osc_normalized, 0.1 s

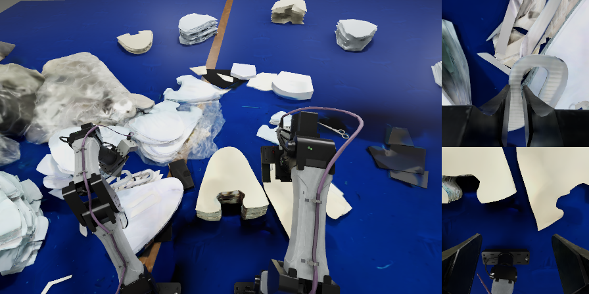R 273 -233 313, 45 -1 -89, 0 -100 0, 87. L 420 390 113, 21 -17 -96, -70 -72 -3, 15. Camera -49 -56 873, 62 1 -78, 0 -100 -1

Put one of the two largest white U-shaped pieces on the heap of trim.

[0.000, 0.000, 0.000, 0.000, 0.000, 0.000, -1.00, 0.075, -0.062, -0.085, -0.021, 0.012, -0.093, 1.00]
